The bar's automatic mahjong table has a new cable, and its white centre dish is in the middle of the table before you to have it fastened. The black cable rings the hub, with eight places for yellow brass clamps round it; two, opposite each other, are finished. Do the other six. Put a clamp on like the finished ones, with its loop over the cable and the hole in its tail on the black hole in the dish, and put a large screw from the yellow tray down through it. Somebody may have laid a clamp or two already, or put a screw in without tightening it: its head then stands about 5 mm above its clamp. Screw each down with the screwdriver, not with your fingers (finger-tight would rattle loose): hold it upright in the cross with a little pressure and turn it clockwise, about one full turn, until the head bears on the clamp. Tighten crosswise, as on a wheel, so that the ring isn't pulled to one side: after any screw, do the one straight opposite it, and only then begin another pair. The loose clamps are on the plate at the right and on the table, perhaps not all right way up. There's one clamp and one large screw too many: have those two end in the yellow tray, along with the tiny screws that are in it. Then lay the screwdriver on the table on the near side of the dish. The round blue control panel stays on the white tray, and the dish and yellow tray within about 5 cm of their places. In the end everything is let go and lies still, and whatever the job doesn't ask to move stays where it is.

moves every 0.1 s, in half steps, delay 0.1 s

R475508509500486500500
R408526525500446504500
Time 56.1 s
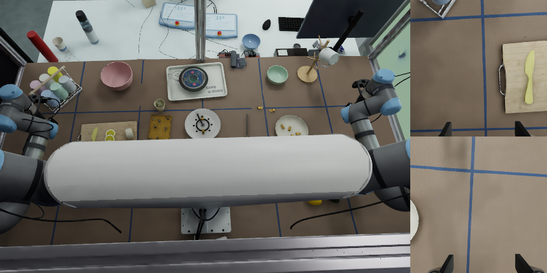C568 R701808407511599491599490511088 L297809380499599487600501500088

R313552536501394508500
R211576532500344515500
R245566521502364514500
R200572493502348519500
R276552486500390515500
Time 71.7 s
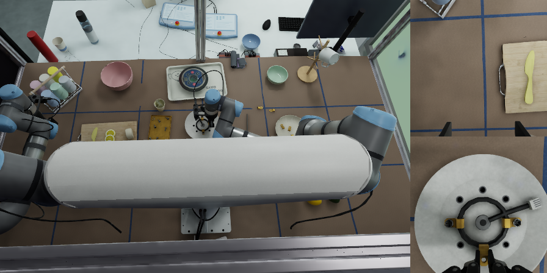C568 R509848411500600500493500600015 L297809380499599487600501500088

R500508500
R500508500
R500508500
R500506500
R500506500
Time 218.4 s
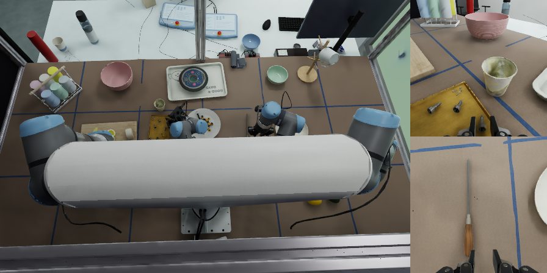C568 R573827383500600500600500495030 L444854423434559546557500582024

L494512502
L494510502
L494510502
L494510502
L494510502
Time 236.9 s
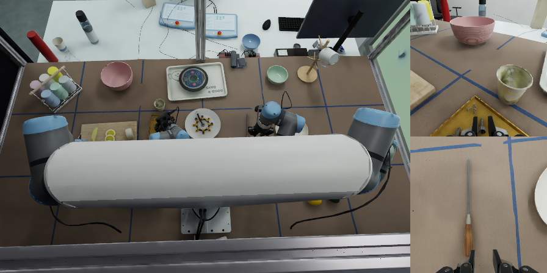C568 R573827383500600500600500495030 L432850418449559562577500563018

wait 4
L501504502
L499508503
L500512504500498500500
L498516505
L498516505
L498514505
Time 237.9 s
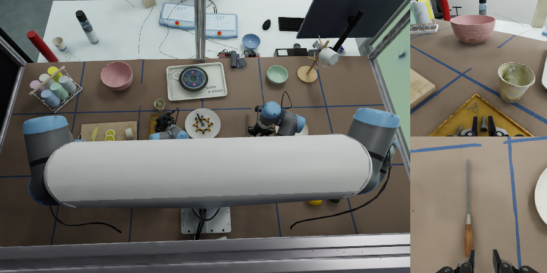C568 R573827383500600500600500495030 L432852418448559562577500564018

L498512505500498500500
L498510505
L498510505
L498510505
L498508505500498500500
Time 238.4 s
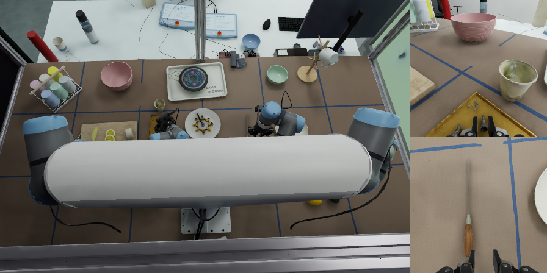C568 R573827383500600500600500495030 L431854418448559562577500564018

L498508505
L501508506
L501508506
L501508506502498499500
L498508505
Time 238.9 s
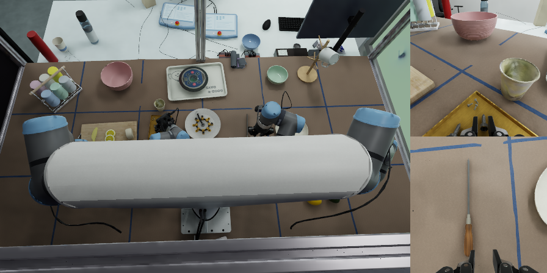C568 R573827383500600500600500495030 L431855419448559561576501565018

L498506505
L498506505
L498506505
L500504504
L500502504
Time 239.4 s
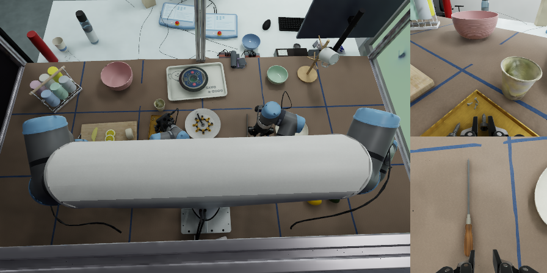C568 R573827383500600500600500495030 L431856419447559561576500565018

L500502504
L500500504
L502500504
L502498504
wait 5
L499500498500498500482
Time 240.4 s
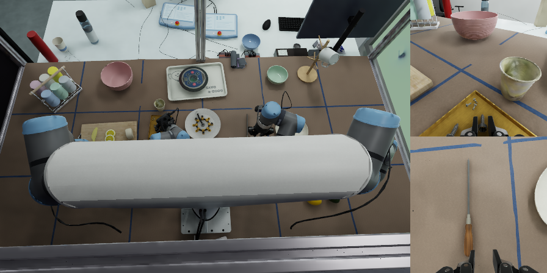C568 R573827383500600500600500495030 L431856419447559561576500565018

L499500498500498500482
L499500498500498500482
hold
L500502500498500501488
L500500500498500501488
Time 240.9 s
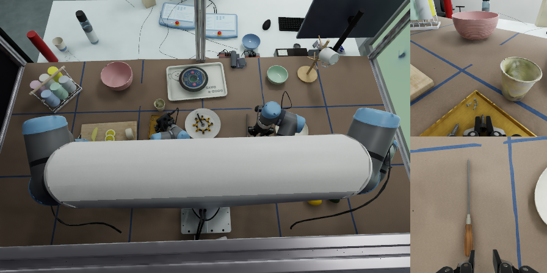C568 R573827383500600500600500495030 L431856419447559561575500566012

L500470500498500501488
L500438500
L500438500
L498450501
L498468501
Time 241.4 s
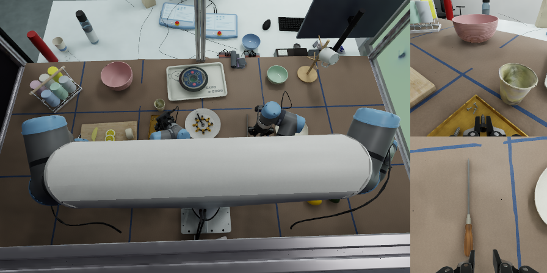C568 R573827383500600500600500495030 L431851419446559560575500566012

L498484501
L498492501
L498496501
hold
hold
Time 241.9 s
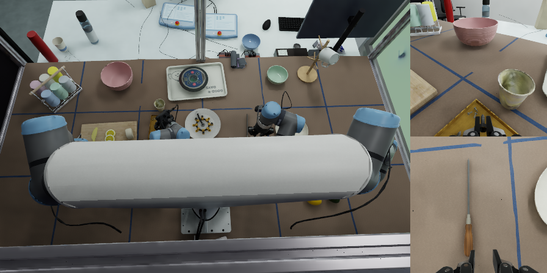C568 R573827383500600500600500495030 L431849419447559560575500566012

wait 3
L506496498501496493490
L524488494500486476490
L549472487498472451490
L582450478495458424490
L615424468491446404490
L641400458485440391490
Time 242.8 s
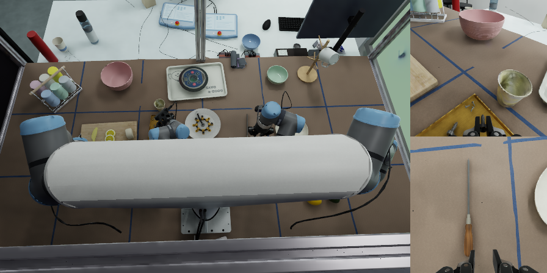C568 R573827383500600500600500495030 L437845418454571554565485575012

L651384452481440391490
L644380450481448401490
L617396458484460422490
L580426469488474448490
L548452481492486471490
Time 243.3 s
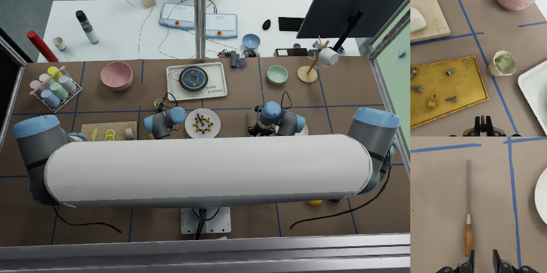C568 R573827383500600500600500495030 L456829411483591538529468590012

L528474488495492485490
L515486494497496493490
L509492496
L506496499
L504498500
